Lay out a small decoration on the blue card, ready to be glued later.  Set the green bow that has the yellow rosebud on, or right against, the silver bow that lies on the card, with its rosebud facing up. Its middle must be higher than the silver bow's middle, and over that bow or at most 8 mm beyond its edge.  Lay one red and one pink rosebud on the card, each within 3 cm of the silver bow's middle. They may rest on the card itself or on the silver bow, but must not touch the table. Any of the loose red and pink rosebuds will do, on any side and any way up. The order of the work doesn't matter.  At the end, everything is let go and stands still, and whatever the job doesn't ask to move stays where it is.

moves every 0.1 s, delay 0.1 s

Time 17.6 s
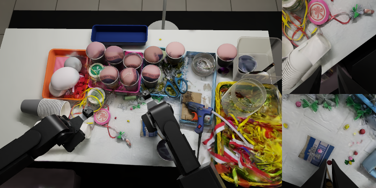C568 R501718308494599510587500549009e551677239 L437700292507600507571500429028e375629241

R488499486500498500500
R486502483500497500500
R487504483499496500500
R493502489500497499500
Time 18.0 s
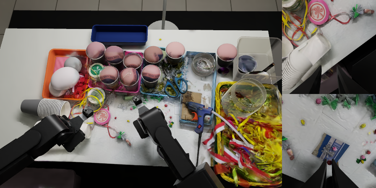C568 R496718304495599510586500551009e551677239 L437700292507600507571500429028e375629241

R498504494
R498505496500498500500e507494505
R498507496e508492507
R504507499501498497500
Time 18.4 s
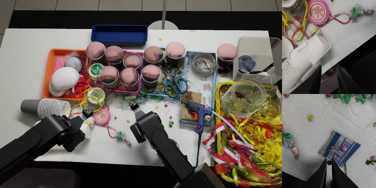C568 R495722300495600508585500552009e552676239 L437700292507600507571500429028e375629241

R502502503
R501504502
R502505500e504494505
R501503500e504494505
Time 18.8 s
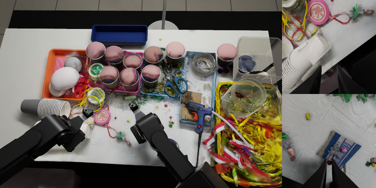C568 R494723300494600508585501553009e553675240 L437700292507600507571500429028e375629241

R505500503
R504500502
R504500501
R504500501
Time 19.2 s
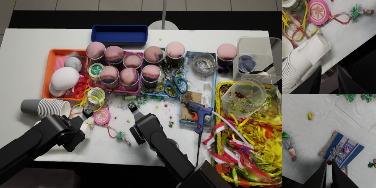C568 R495723301495600508585500553009e554673241 L437700292507600507571500429028e375629241

R502500501
hold
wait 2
R500503500
R500507500
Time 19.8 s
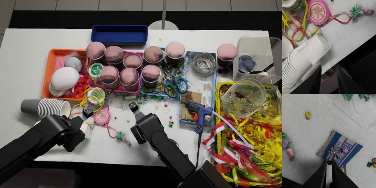C568 R495723301495600509585500553009e554673241 L437700292507600507571500429028e375629241

R500509499
R500508498e503494505
R498506497e503494505
R503502500
